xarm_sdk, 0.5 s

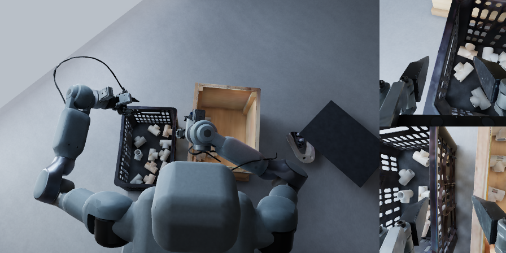R 378 56 302, 25 26 -93, 4 -97 -26, 52. L 507 274 287, 20 -61 -77, -97 -24 -7, 51. Camera -13 6 1585, 32 2 -95, 5 -100 -1
right.set_servo_cartesian([377.9, 55.9, 302.3, -164.4, -14.6, -1.9])
right.set_gripper_position(432)
left.set_servo_cartesian([507.3, 273.8, 286.8, -175.1, -39.5, -79.2])
left.set_gripper_position(430)

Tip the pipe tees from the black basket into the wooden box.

right.set_servo_cartesian([380.6, 90.2, 269.7, -172.7, -9.8, -0.3])
right.set_gripper_position(427)
left.set_servo_cartesian([520.9, 253.0, 266.9, -177.6, -37.6, -85.5])
left.set_gripper_position(422)
